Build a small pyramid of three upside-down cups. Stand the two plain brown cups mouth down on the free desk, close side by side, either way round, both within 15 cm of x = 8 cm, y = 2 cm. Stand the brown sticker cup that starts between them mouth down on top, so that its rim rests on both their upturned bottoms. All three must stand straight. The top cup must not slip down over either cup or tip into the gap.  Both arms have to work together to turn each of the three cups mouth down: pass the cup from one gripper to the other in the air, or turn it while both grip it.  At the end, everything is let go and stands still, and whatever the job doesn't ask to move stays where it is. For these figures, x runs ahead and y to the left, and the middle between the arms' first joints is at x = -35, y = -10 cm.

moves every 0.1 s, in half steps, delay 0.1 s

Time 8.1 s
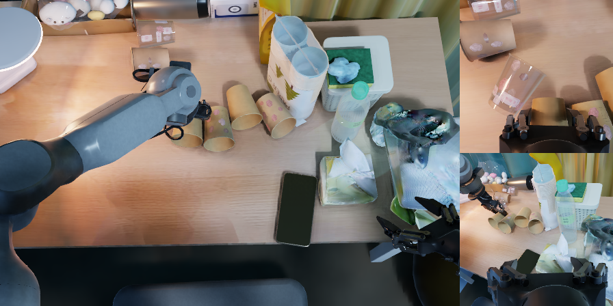C572 R577774311453565559587522545090e611719174 L481828376500596527600501496056e423713301

R468502508494498504500e535460526 L496508496500500500504
R474502505494496504500e535454524 L496508494
R474506505494496502500 L496508494
R476506507494498504500 L496508494e506490504
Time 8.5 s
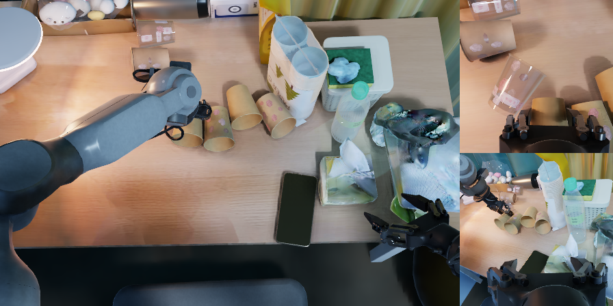C572 R572774313451566557586526545090e616714178 L481828376500596527600501496056e423713301

R470504508494498506500e530468534 L496508494e508490504
R471504511494498504500e534458538 L494508494
R478510503494496502500 L496508494
R476506505494496502500 L496502494
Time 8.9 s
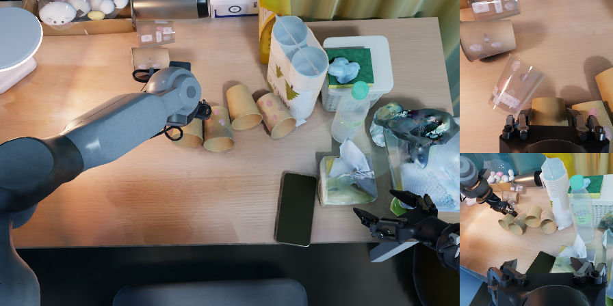C572 R567775315448566554584530544090e621709184 L481828376501596528600500496056e424711301

R474508509494498504500e526466537 L496496494
R471504513494498504500e530458544 L496492494
R474512505492496504500 L496488498
R478508505494496502500 L498488498
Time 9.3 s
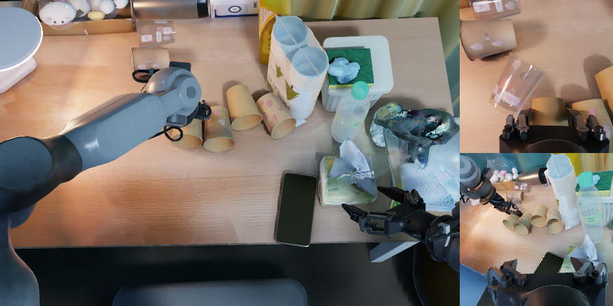C572 R562775316445567550583535544090e625704191 L481827376500596527600501496056e423710302

R480508507496498502500e518466537 L498482498
R476504509496498504500e520460541 L500474498
R476510505492498504500 L500468500e494474506
R478510507494498504500 L500468498e494472506
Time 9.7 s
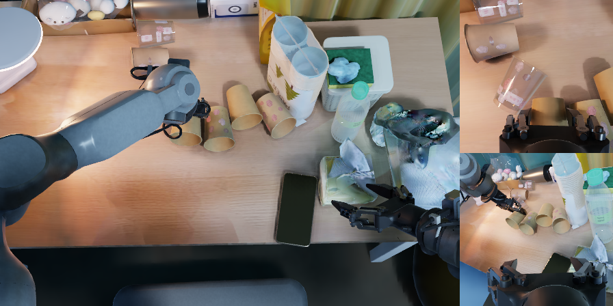C572 R557776318443567548581538544090e628699197 L481823375500596527600501496056e421708302

R476508509494498504500 L498470500
R484504507e510472533 L496482500
R482502507496498502500e510470537 L498486496
R478510503494498502500 L498484492502502500500
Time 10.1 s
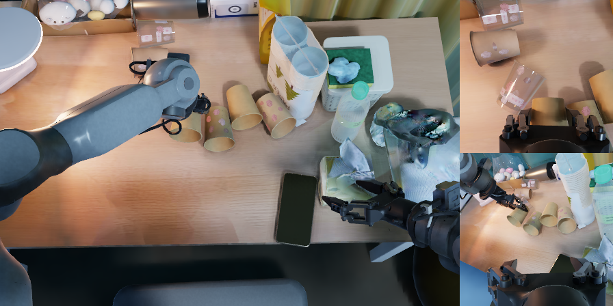C572 R553777320441567545580542543090e630696204 L481818376500596527600501496056e420704302

R474510507494498504500 L502480492502504498500
R474508509494498504500 L502480492502504498500
R478506509496498502500 L500484494
R475504511496498504500 L502486490506506498500
